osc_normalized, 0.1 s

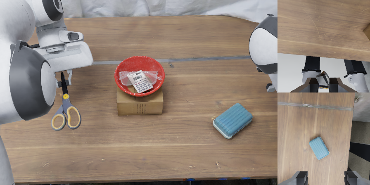R 452 -296 294, 0 1 -100, -100 -9 0, 50. L 546 246 175, -76 -17 -63, 20 -98 2, 14. Camera 11 43 874, 57 -2 -82, -4 -100 0

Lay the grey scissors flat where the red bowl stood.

[0.003, -0.001, -0.001, 0.000, 0.000, 0.000, -0.29, 0.014, 0.043, -0.027, 0.000, 0.001, -0.042, 1.00]
